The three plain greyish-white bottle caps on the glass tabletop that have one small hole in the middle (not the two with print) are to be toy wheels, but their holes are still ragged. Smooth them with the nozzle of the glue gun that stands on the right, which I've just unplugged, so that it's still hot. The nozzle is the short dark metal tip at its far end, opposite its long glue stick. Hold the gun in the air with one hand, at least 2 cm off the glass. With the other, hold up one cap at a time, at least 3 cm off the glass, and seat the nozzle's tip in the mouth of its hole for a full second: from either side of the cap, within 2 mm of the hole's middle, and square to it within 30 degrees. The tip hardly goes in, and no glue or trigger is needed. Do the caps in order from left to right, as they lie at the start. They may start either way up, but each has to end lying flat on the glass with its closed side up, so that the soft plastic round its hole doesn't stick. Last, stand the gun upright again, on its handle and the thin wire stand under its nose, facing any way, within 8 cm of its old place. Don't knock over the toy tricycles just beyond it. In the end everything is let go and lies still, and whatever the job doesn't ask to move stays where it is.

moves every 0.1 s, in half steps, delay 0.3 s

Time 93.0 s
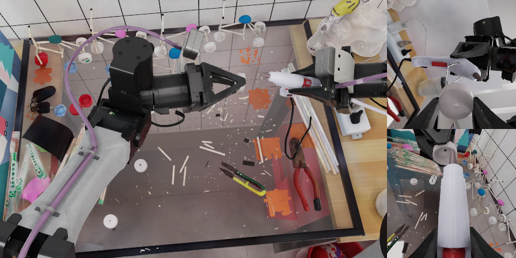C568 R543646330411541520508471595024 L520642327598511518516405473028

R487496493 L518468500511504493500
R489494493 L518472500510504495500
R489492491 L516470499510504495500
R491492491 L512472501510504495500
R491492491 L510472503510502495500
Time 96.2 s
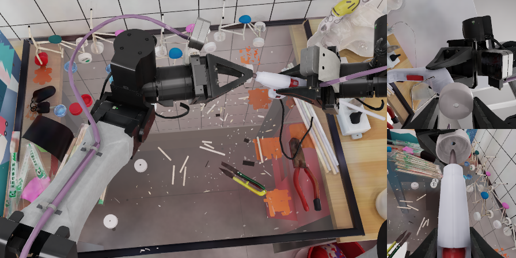C568 R537646330411542519508474596024 L523636327599507516511406468028

R500494502
R500494500
R500494500
R500496500
hold
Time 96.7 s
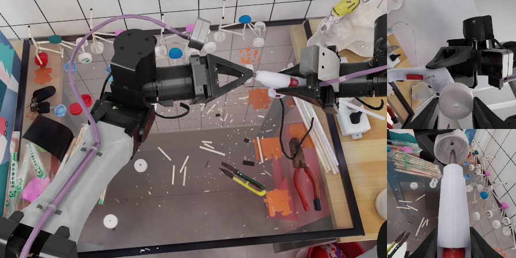C568 R537646330411542519508473596024 L523636327599507516511406468028

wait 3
R498498500
hold
R496498500
R494498498
R492498497
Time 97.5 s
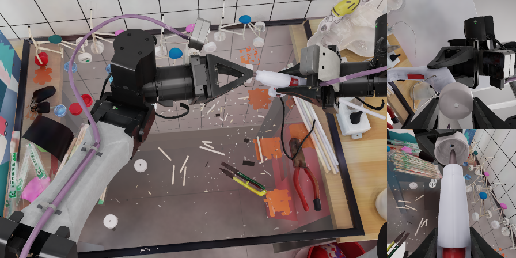C568 R537646330411542520508473596024 L523636327599507516511406468028

R494500498
R496502498500498500490
R498504500
R496502500
R496502500
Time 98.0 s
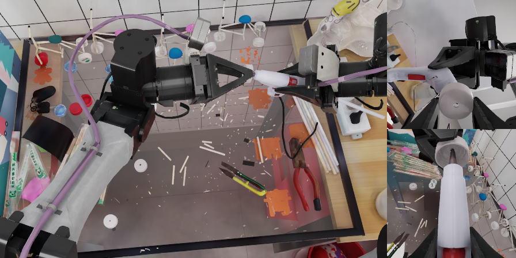C568 R537645330411542520508472596024 L523636327599507516511406468028

R498502500
R498502500
hold
hold
hold
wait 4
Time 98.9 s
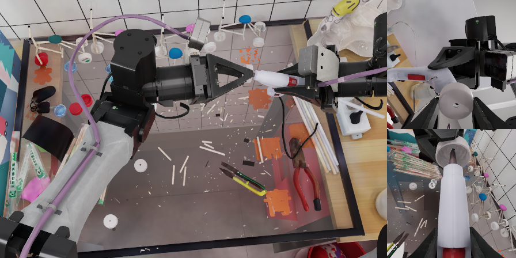C568 R537645330411542520508471595024 L523636327599507515511406468028

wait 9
R504500500 L496500502
R506502499 L494500501
R518502500 L480498502
R528504498 L468496503
R536506497 L460500501500498502500
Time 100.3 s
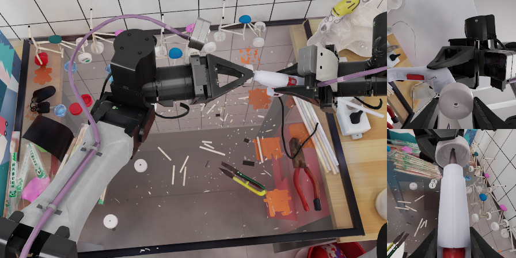C568 R536645330411542519507472596024 L523636327599507515511406468028

R540506497498504500490 L450504502
R536510503490508495490 L470530494495490512500
R525514508483510493490 L496554478492488519500
R519522514473514488490 L513578469488484529500
R521530518465518483490 L521594466487484535500
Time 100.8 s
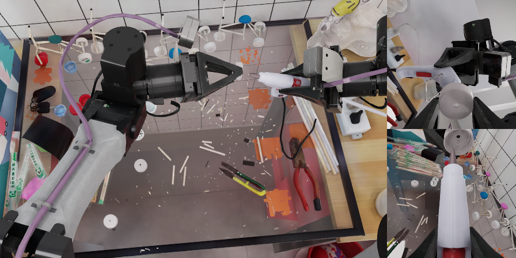C568 R539646330411542518506472596024 L518637329598508517513406469028

R521534516463520481490 L518596471487482535500
R517538515460522479490 L509600469489482539500
R517540515458522478490 L503600466491482541500
R519538516462522479490 L497588466495486540500
R522540520462524477490 L491586461497488542500
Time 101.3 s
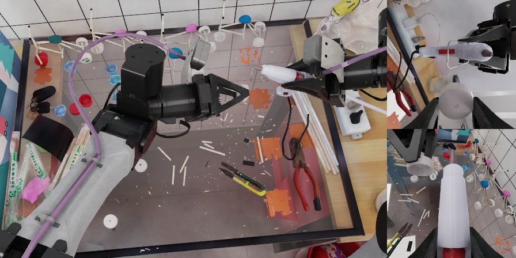C568 R541649334415549518511482598024 L522650324594524522529408476028

R523542518462526477490 L485590459496490544500
R521536518466526477490 L481582458497492540500
R521538518466528477490 L476584454496494544500
R522542522466530475490 L470586449498496546500
R524538520470528477490 L470572453499498542500
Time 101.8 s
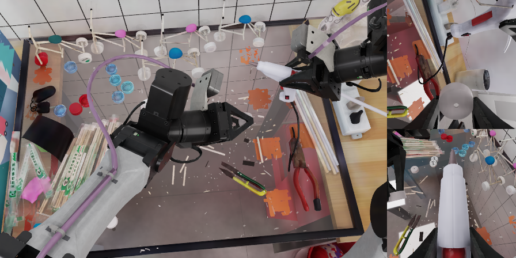C568 R542654337421560515518499598024 L525664318586544526549415481028

R526542522468530475490 L462574449498500544500
R528544524468534473490 L456576446500502548500
R524538520474530476490 L458566450499502540500
R526544520472534476490 L452566444498504544500
R528548526472538472490 L445568441500506548500
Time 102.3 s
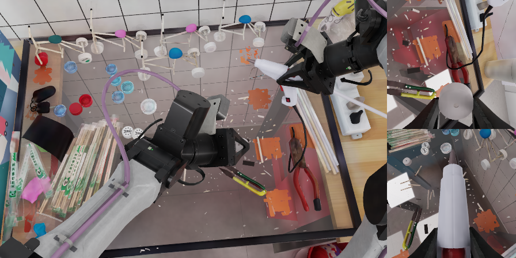C568 R542660342431572513533515593024 L523679309572565525570431481028

R528540524478532476490 L450554450501504540500
R528544526478536474490 L444556447500506544500
R532548531478540472490 L436556447500508546500
R533554539479546468490 L431558438500512552500
R535560543479548466490 L425558434500514554500
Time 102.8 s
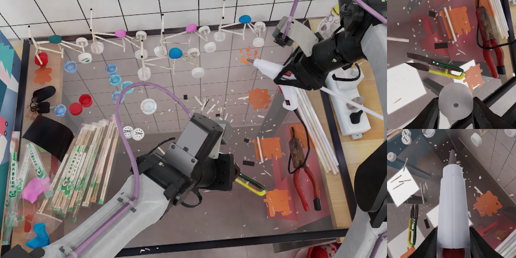C568 R543667345442581510548524585024 L520688301557579522582447477028

R537562541481550464490 L423552439500514552500
R539560541485552465490 L420546443502514550500
R539554539489552467490 L422538449502514546500
R537550539491550467490 L424532452500514544500
R537544539495548469490 L427532458501512542500
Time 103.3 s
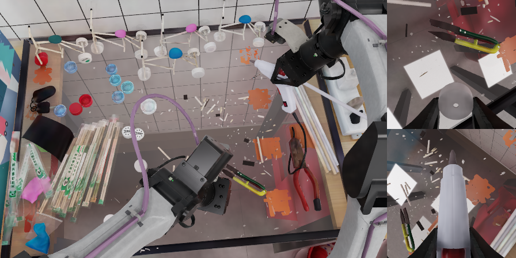C568 R545677350459591508570526567024 L512697291536591519590472468028

R535542539496544472490 L431536460501512540500
R535544533500540474490 L441548465499508532500
R536546531502536476490 L448558472498506526500
R532552525502528480490 L457564480498502520500
R529562514499520484490 L469562487499500514500
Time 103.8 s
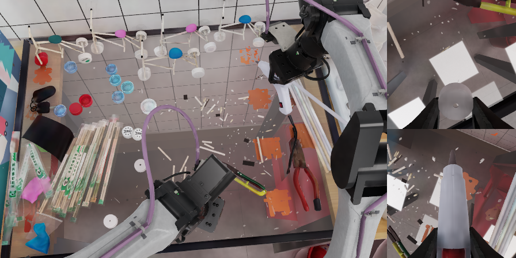C568 R546686355474596509586519548024 L505702285520596519591489460028

R528558506499514488490 L477548492499500512500
R528554504499510490490 L480536494499500508500
R525544508501508490490 L480530494499500508500
R525538512503506490490 L477530490497498510500
R525532510505506490490 L475528486497498510500
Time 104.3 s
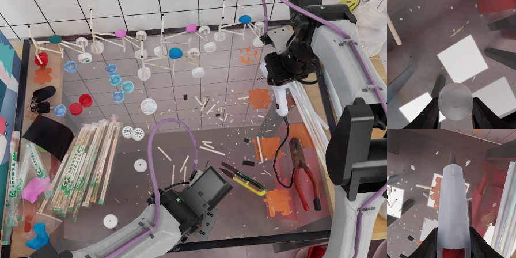C568 R548693358482598511592513537024 L501711282512598518590497457028

R523530508503506492490 L473526486497498510500
R523528508503506492490 L473524486497498510500
R523526510505506492490 L473522486495498512500
R523530508503506492490 L473520486495498512500
R524530506503506492490 L471520484495498512500
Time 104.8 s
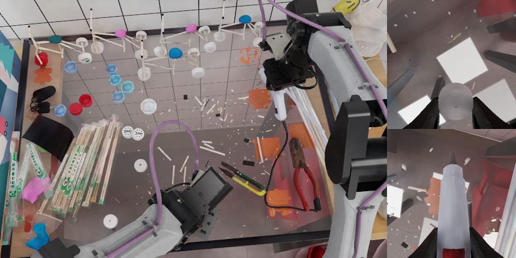C568 R548699357482598510592513536024 L502713283514597520590496457028

R524524506503506492490 L473518486495498512500
R524522506503506492490 L473516486495498512500
R524518506503506492490 L475516486495498510500
R524516506503506492490 L481512488497498508500
R524514504503506492490 L487506493
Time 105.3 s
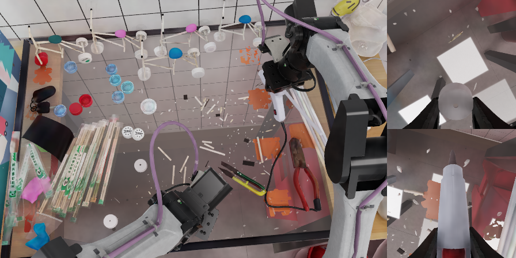C568 R548702358482598511592513536024 L501714283513597520590496457028

R524514504501506492490 L494502498
R524514504501506492490 L496500498
R522510504503506492490 L496500498
R518508503502506494490
R512504503
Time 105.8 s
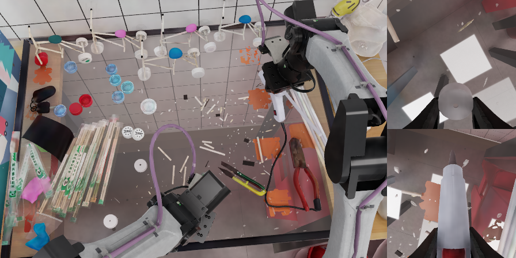C568 R548703358483598511592512536024 L499715282510598519590499457028

R508502501
R508502501
R508504501500500498509 L498500498498500500514
R506504500 L498500498498500500505
R506502500500500498517 L500498498498500500512
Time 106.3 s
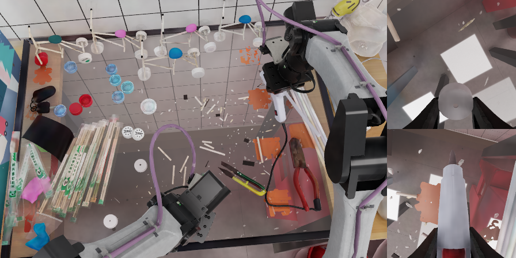C568 R549703358485598512593510535024 L499715282509598519590500457028

R506502500500500498517 L506494502500500498507
R506500500500500498522 L508478503502500496506
R502494500500500500512 L506462504
R502484498500500502506 L494436501
R504474498 L488410503504500494500
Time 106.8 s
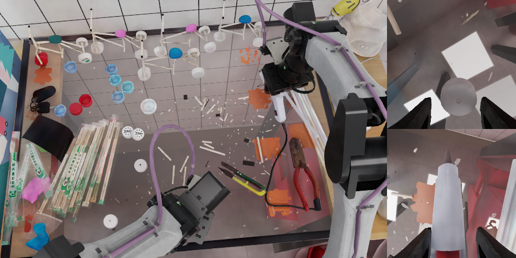C568 R550704358486598512593508535042 L498716281508598518590501457043

R502472498 L490420503505500492500
R502446496 L468416495
R502420498 L447416486
R502408498 L451424484
R500410494 L471440490500506496500
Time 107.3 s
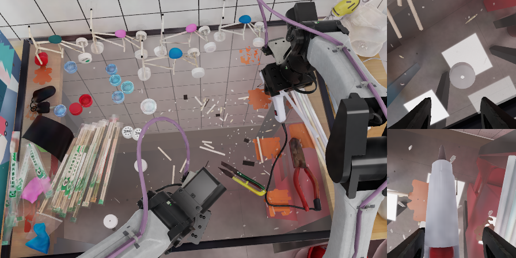C568 R551704358487598512594508534051 L496706281509598519591500458043

R501420488 L487464493498508498500
R499426488 L492476495498506498500
R499428490 L498474500500504496500
R499434494 L506472504503504492500
R497436494504496502500 L509474509505502490500
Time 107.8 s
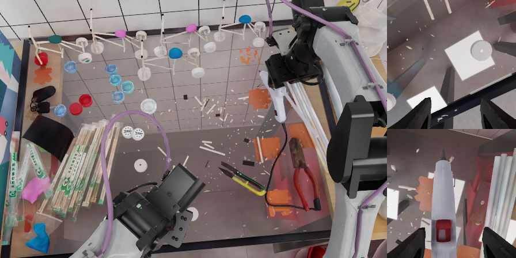C568 R552695358487599511594509533051 L486696278506598518591502459043

R496438496506496502500 L511476511505502490500
R496438496506496502500 L513478511507502491500
R497444494504496502500 L513480511507502491500
R497446494506496502500 L515480511507502491500
R498454496506498502500 L513482511505502490500
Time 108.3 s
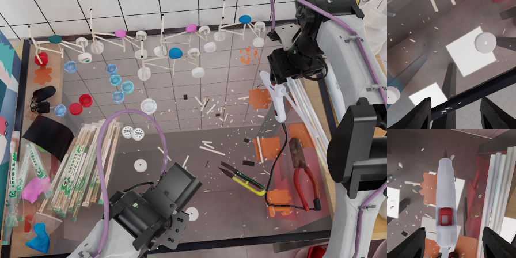C568 R552691358487599510594509533051 L485695277505599516591502458043

R497460494 L509488509504502494500
R497462494 L506496504
R496460496506498502500 L504500502
R496460496506498502500
R496462498506498502500
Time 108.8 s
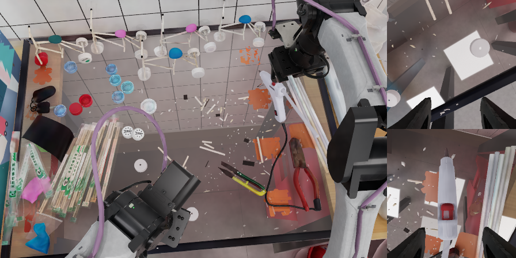C568 R552689358487599510594509533051 L486692278508598518591500457043

R496470500506498502500
R498484502
hold
R498506500
R498506502
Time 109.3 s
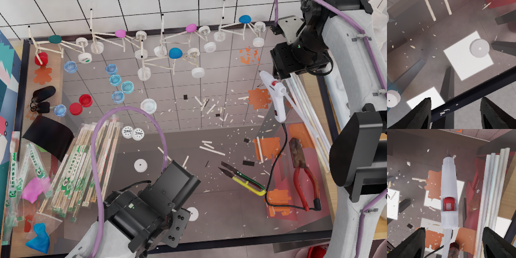C568 R552683357487598513594508534051 L486692278509598519590500457043

R500506502
R500506502
R500506502
R500506502
R500506500
